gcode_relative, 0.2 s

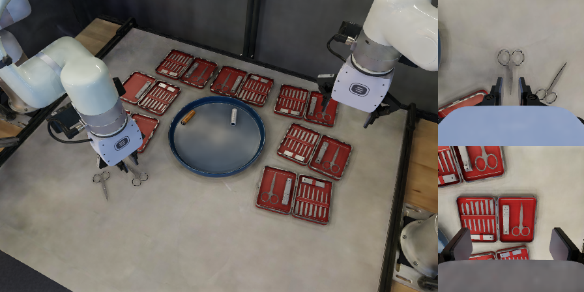R 177 -286 128, 1 0 -100, -9 -100 0, 89. L -90 150 39, 0 1 -100, -93 37 0, 22. Camera -358 -215 703, 50 23 -83, 40 -91 -1

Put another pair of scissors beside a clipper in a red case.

T1 G91 G1 X0.0 Y0.0 Z0.0 A0.0 B0.0 C0.0 S88.7
T2 G91 G1 X-0.4 Y-0.4 Z-14.2 A0.0 B0.0 C0.0 S21.9
